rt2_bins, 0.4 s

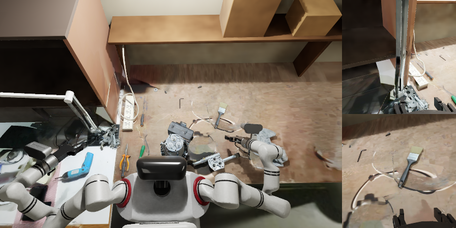R 313 -384 105, 53 22 -82, 5 -97 -23, 63. L 234 423 267, 74 -30 -60, -37 -93 1, 63. Camera -101 -35 1204, 46 0 -89, -2 -100 -1

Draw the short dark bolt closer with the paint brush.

0 149 128 118 103 131 108 0 128 128 128 128 128 128 0
